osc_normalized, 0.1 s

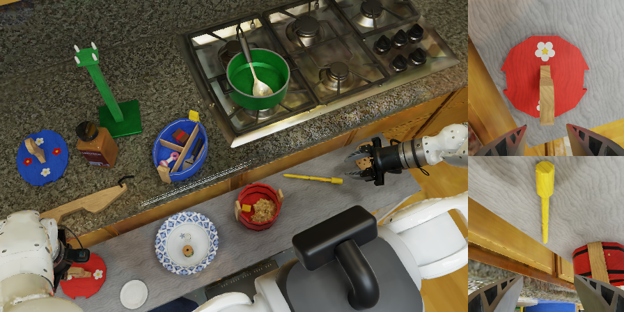R 271 -316 12, 41 65 -64, -84 54 0, 39. L 342 520 9, 6 13 -99, -93 37 -1, 32. Camera 1 194 977, 42 -20 -89, -43 -90 0

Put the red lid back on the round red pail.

[0.000, 0.000, 0.000, 0.000, 0.000, 0.000, 0.05, -0.004, -0.001, -0.012, 0.000, 0.000, 0.000, 0.23]
